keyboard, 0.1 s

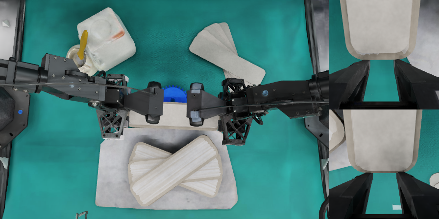R 150 733 129, -10 99 2, 4 -2 100, 25. L -108 736 139, 11 99 -2, -5 -1 -100, 25. Camera 811, 0 98 20, 100 0 0

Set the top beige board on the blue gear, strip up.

R> f1 w9 q1 x1 L> a1 w6 q1 x1
